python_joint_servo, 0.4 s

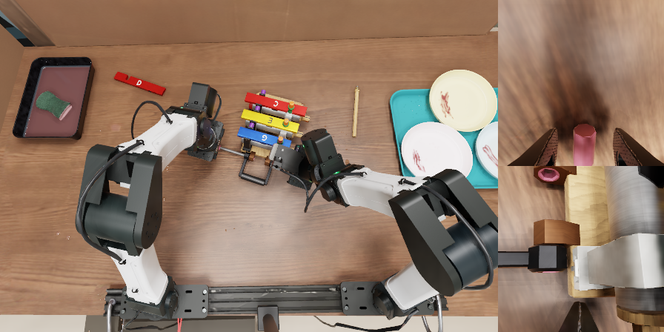R joints 26 105 40 11 -10 -44, 338 -52 16, 45 41 -79, 88 -36 31, 0. L joints -13 116 71 -33 2 -85, 395 151 18, 21 -10 -97, 92 -31 23, 36. Camera 63 38 795, 33 2 -95, -2 -100 -3
right.servo_j([0.459, 1.826, 0.707, 0.190, -0.179, -0.764])
right.gripper.move(0.000)
left.servo_j([-0.226, 2.025, 1.248, -0.569, 0.037, -1.477])
left.gripper.move(0.036)

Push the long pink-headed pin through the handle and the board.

left.servo_j([-0.226, 2.018, 1.233, -0.549, 0.036, -1.480])
left.gripper.move(0.037)
